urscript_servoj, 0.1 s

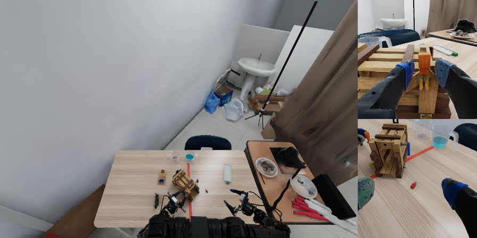R joints 0 76 -56 73 35 26 61, 234 -238 185, 62 75 -22, 77 -63 0, 79. L joints -1 -25 45 58 -13 -10 -58, 264 39 129, 72 -68 16, -69 -73 0, 26. Camera -109 75 1221, 70 2 -71, 3 -100 1
servoj([-0.0002, 1.3335, -0.9818, 1.2808, 0.6148, 0.4565, 1.0653]) # right
rq_move(38) # right
servoj([-0.0096, -0.4425, 0.7768, 1.0140, -0.2320, -0.1704, -1.0045]) # left
rq_move(185) # left

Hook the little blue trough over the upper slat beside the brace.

rq_move(36) # right
servoj([0.0048, -0.4584, 0.7745, 1.0248, -0.2330, -0.1722, -1.0338]) # left
rq_move(182) # left
